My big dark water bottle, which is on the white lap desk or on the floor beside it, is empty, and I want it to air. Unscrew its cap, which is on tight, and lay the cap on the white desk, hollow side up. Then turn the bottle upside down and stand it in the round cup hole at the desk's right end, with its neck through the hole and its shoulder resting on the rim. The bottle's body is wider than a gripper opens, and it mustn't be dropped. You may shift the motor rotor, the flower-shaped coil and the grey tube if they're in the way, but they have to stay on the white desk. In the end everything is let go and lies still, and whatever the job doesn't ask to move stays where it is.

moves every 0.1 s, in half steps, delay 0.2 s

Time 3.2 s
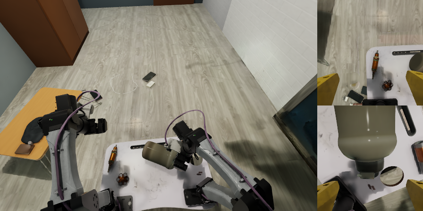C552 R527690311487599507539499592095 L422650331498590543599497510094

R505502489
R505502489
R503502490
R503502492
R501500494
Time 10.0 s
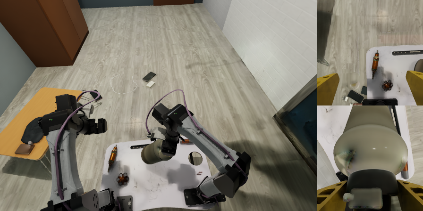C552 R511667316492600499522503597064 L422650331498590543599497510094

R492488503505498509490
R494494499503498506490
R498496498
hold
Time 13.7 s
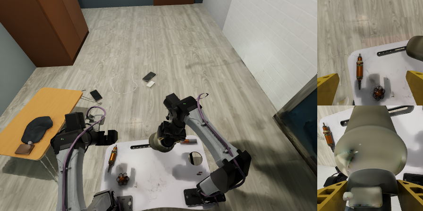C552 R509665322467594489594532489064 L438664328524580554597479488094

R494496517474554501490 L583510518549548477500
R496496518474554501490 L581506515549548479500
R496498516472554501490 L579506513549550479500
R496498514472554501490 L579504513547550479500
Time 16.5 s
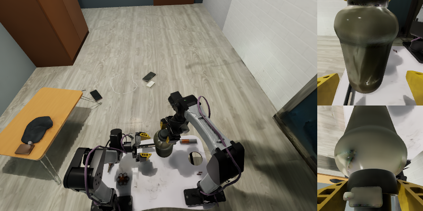C552 R506670330454588487534503406064 L488692328599510508509494401094

R508506483486504496490 L504490498506508497500
R508506483486504496490 L504490496504506496500
R508506483488502499490 L502492496502506498500
R506504487490502499490 L502498496
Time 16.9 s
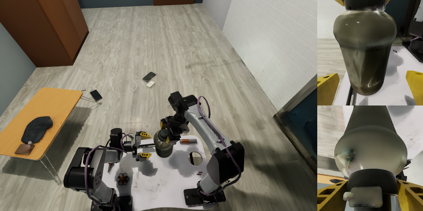C552 R507670330454588486533502406064 L488691328599509507507498400094

R503502492494500499490
R503502494
R502502496
R500502496
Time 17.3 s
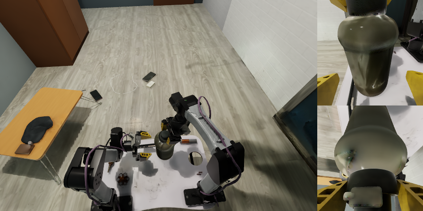C552 R507670329454587483532499405064 L489690328600508505505498400094

R500502496
R502502496
hold
hold
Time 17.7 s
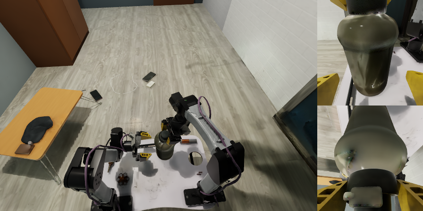C552 R507670328454587483532499405064 L489690327600508505505497400094

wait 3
R500502498498500498532
R500502498498500498532
R502502500498502498527
R503506510504500496500
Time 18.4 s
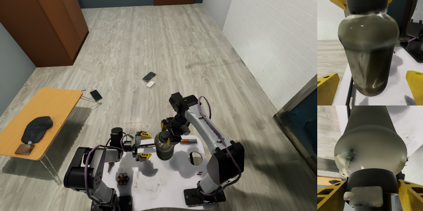C552 R507670327453586480532496405094 L489690327600508505505497400094

R502506514507500495500
R502506514507500495500
R504506515506500497500
R504506515506502497500
R503506512504500496500
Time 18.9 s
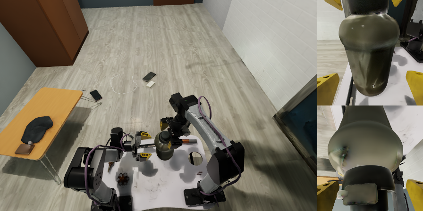C552 R507670327453586480532496405094 L489690327600508505505497400094

R501506508508492487500
R500504504511486477500
R500502502516480470500
R501502492514476463500
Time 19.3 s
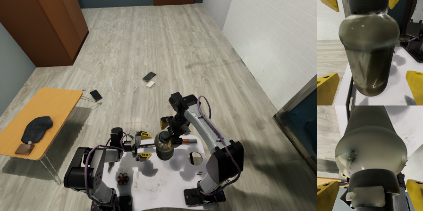C552 R507671329458589483533498406094 L489690327600508505505497400094

R507504491515476461500
R511506491515476459500
R515508492515474459500 L509522505500504498500
R517506492515474461500 L517540508500506498500
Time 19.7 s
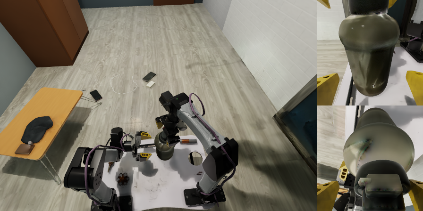C552 R505670330474596488545501411094 L489690327600508505505497400094

R517506494512480469500 L517544508498506498500
R519504494509484475500 L519540506498508498500
R517502494507488479500 L521528508502508496500
R515500494506488483500 L523528509502510498500
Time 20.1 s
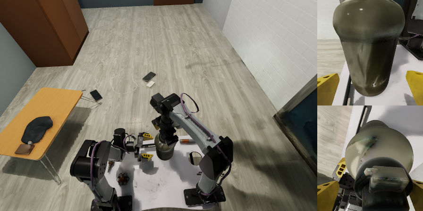C552 R505671329490599494554501416094 L492696328600507501501497400094

R511500493504490484500 L520528504500508498500
R511502493502490486500 L514522504500508498500
R511500493501492488500 L512524499498506498500
R511502493501492488500 L510524499496506500500
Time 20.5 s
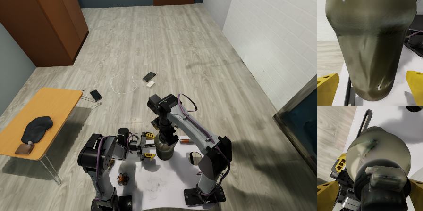C552 R505671330494600497557501418094 L495699330600507497497499400094

R509500491501492488500 L511524495496506500500
R509500491501492490500 L510522497496506500500
R509500493501492490500 L509524495494506499500
R509500493499494492500 L505522494494504499500
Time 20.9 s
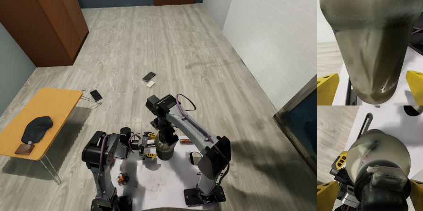C552 R505671330497600499559500419094 L497701331600507495495500400094

R509500493499494492500 L501516494494504499500
R509500491499494494500 L499512494494502499500
R509500491498496496500 L499512494494502499500
R507500491 L499514492492502499500
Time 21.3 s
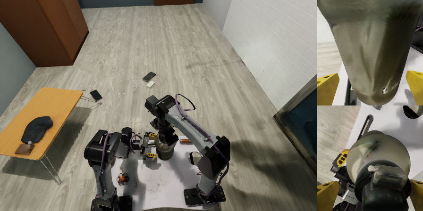C552 R505671330499600500560500420094 L498702331600506494494501400094

R507500493 L499512492492502499500
R507502493 L499508492
R507502493 L499502494
R507502493 L499502494
